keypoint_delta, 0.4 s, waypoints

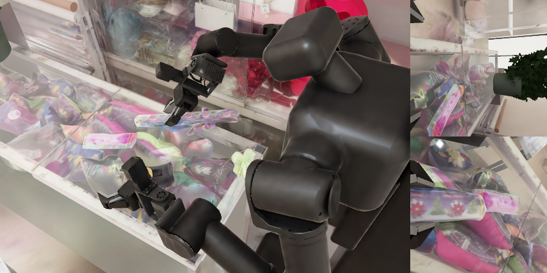R -117 823 819, -58 81 -7, -13 0 99, 49. L -251 814 571, -76 26 59, 62 0 79, 107. Camera 914, 0 75 67, 100 0 0

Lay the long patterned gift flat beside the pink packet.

R366500568490500611525500522
